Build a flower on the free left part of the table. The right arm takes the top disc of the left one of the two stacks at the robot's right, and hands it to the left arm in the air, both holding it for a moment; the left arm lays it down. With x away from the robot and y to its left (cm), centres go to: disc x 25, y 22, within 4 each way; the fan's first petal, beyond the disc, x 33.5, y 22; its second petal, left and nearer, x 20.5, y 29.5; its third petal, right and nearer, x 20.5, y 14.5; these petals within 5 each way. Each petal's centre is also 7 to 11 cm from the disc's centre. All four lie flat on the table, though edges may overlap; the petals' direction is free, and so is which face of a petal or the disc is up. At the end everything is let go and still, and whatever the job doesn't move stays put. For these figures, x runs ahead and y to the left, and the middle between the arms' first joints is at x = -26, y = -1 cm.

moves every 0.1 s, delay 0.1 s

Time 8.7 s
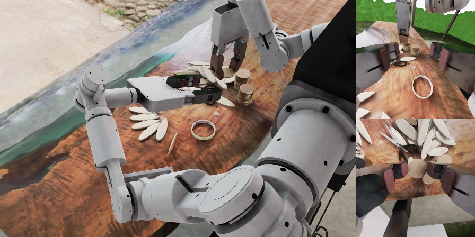C548 R544723511499600500581500558055e574680479 L525716485579532553558490419102e473687354

L517510531510496498500e516510505
L513510525508497499500e513507506
L510509520506497500500e510505505
L507506515504498500500e508504503
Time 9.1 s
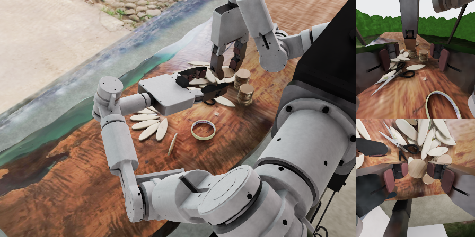C548 R544723511499600500581500558055e574680479 L531720498576523561563501422102e479690356

L504504508e505502502
L502501503e502501500
hold
hold
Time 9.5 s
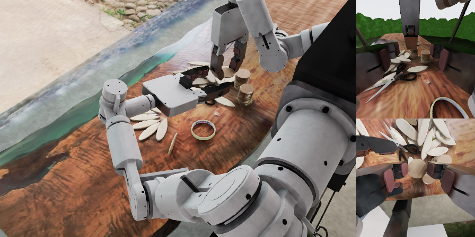C548 R544723511499600500581500558055e574680479 L533722500575521562563502422102e480691358

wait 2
L506496504e499499500
L520490513502501499500e493490507
L531490522e488478516
L529499526e486470521
L519507523498499501500e488470521
